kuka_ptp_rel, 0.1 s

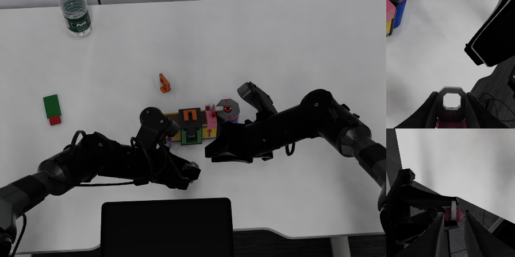R joints 21 89 -52 61 57 -15, 238 -44 176, 1 80 -61, -3 -61 -80, 18. L joints -37 87 -43 -70 32 59, 219 4 145, 14 -72 -68, -68 -57 46, 23. Camera -193 17 1144, 45 -2 -89, -5 -100 0

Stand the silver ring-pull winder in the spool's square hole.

R: PTP_REL {A1 0.87, A2 1.23, A3 -0.30, A4 0.65, A5 -0.49, A6 -0.36}
R: GRIP(16.8)
L: GRIP(12.1)
